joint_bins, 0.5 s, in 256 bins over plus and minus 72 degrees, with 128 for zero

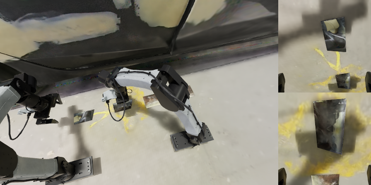R joints 46 128 98 -60 0 -45, 296 -2 131, 1 0 -100, 100 2 1, 98. L joints 8 94 68 -68 7 -72, 271 326 206, -4 -13 -99, 98 -17 -1, 98. Camera -24 -20 822, 44 -11 -89, -25 -97 0

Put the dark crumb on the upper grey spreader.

done
